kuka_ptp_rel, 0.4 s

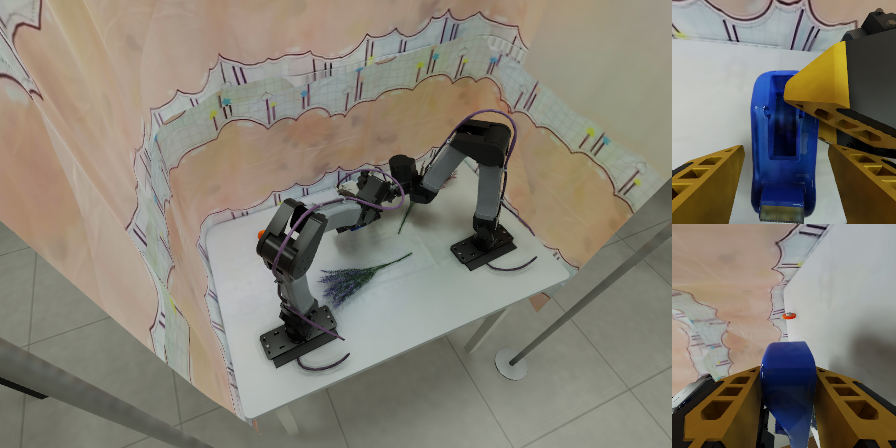R joints 36 104 30 57 -37 84, 268 10 97, 26 94 -22, -14 -19 -97, 41. L joints -64 88 52 -25 -26 -53, 222 26 94, 59 -20 -78, -11 -98 17, 78. Camera -385 393 983, 54 -27 -80, -45 -89 0

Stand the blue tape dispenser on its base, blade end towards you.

R: PTP_REL {A1 0.00, A2 0.22, A3 0.09, A4 -0.21, A5 0.01, A6 -0.02}
R: GRIP(24.7)
L: PTP_REL {A1 0.06, A2 0.10, A3 0.10, A4 -0.02, A5 0.00, A6 0.11}
L: GRIP(74.6)
